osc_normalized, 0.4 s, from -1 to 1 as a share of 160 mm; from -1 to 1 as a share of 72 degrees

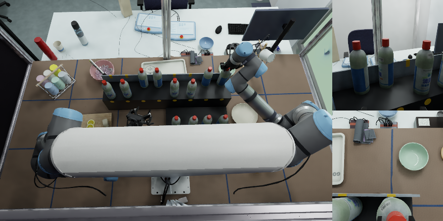R 608 -398 364, 26 0 -97, -1 -100 0, 39. L 350 149 340, 88 -33 -34, -35 -94 -1, 74. Camera -149 16 1496, 39 0 -92, -3 -100 -1

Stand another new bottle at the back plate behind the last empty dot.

[-0.008, 0.002, 0.069, 0.004, 0.002, -0.001, -0.31, 0.191, 0.378, -0.187, -0.001, 0.000, 0.064, 0.16]
